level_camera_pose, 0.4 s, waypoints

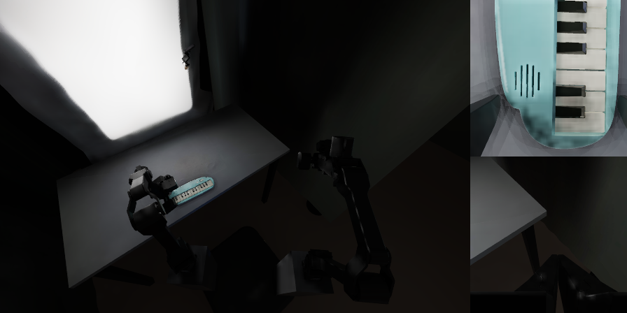R 318 583 449, 5 64 77, 100 1 -7, 0. L -317 836 402, 31 94 17, 51 -2 -86, 86. Camera 863, -1 78 62, 100 1 0
R579646362505564577600501493000 L421709350531594517551498414086

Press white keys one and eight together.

R580646362 L421704348531593517553498415086
